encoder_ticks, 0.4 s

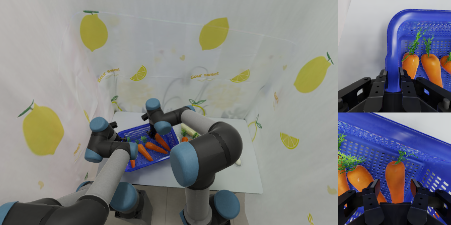R joints -152 -71 111 -123 -91 -16, 391 119 70, -10 -7 -99, 69 -72 -2, 53. L joints -180 -110 147 -130 -97 -24, 278 331 100, 5 -12 -99, 40 -91 14, 17. Camera -132 32 1089, 57 2 -82, 7 -100 2
315,1239,3313,644,1011,1863,53,-4,794,3726,565,942,1774,17

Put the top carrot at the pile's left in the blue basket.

316,1230,3306,656,1011,1864,53,-4,794,3726,565,942,1774,0
